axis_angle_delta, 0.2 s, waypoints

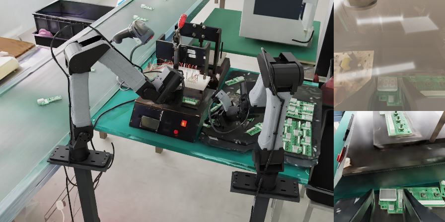R 270 -104 42, 24 83 -51, 96 -28 -2, 39. L 313 38 100, 85 -15 -51, -17 -98 0, 35. Camera -876 -176 883, 80 17 -58, 21 -98 0

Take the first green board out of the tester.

right position: 0.0 0.0 0.0; gripper: 3.9
left position: 0.0 0.0 -0.3; rotation: 0.32 0.43 -0.84 0.9; gripper: 3.5
